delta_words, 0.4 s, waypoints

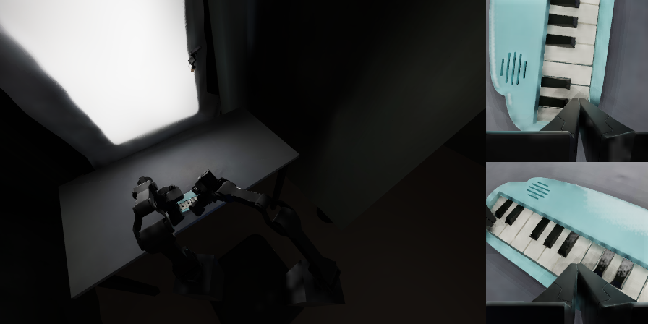R -221 829 425, -66 73 18, 44 19 88, 0. L -310 829 378, 29 94 20, 59 -1 -81, 0. Camera 863, -1 78 62, 100 1 0

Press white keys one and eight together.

R right 4 up 17 away 3 tipaway 0 L right 3 up 16 away 4 tipaway 0
